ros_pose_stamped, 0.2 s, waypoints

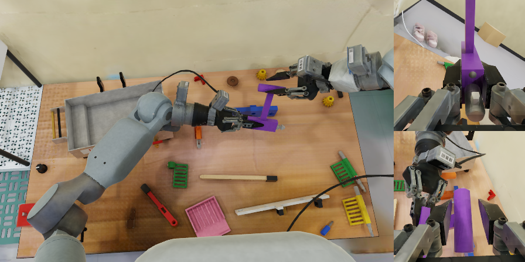R 487 -183 304, 28 72 -63, 96 -19 21, 32. L 430 -169 198, -16 -98 -7, -84 10 54, 16. Camera 101 26 965, 38 -2 -92, -6 -100 0
right_pose: {position: {x: 0.4874, y: -0.1829, z: 0.3037}, orientation: {x: -0.668, y: -0.608, z: -0.383, w: 0.192}}
right_gripper: {position: 0.0319}
left_pose: {position: {x: 0.4303, y: -0.1691, z: 0.1978}, orientation: {x: 0.612, y: -0.403, z: 0.275, w: 0.623}}
left_gripper: {position: 0.0160}

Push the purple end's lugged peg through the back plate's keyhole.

right_pose: {position: {x: 0.4884, y: -0.1740, z: 0.2926}, orientation: {x: -0.669, y: -0.609, z: -0.379, w: 0.193}}
right_gripper: {position: 0.0330}
left_pose: {position: {x: 0.4303, y: -0.1691, z: 0.1978}, orientation: {x: 0.612, y: -0.403, z: 0.275, w: 0.622}}
left_gripper: {position: 0.0000}
